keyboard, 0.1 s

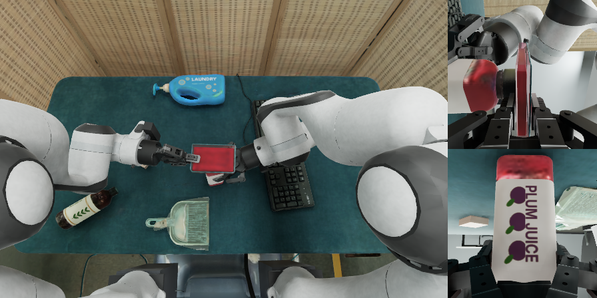R -25 766 229, -88 42 -23, 25 0 -97, 51. L -87 662 229, 99 -1 -16, -1 -100 0, 14. Camera 861, 0 93 37, 100 0 0

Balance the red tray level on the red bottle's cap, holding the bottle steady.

R> x40 L> r1 z40
